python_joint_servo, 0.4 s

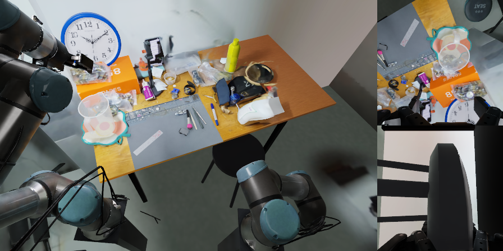R joints 19 42 51 -271 14 88, 448 -400 -398, 84 54 1, -1 -1 100, 62. L joints 72 -127 111 -102 -82 -15, 367 364 432, 48 -1 -88, 2 100 0, 88. Camera -158 -27 927, 56 3 -83, 7 -100 2
right.servo_j([0.328, 0.733, 0.892, -4.728, 0.248, 1.542])
right.gripper.move(0.062)
left.servo_j([1.252, -2.219, 1.944, -1.778, -1.431, -0.261])
left.gripper.move(0.088)

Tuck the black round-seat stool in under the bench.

right.servo_j([0.744, 0.752, 0.884, -4.793, -0.033, 1.587])
right.gripper.move(0.021)
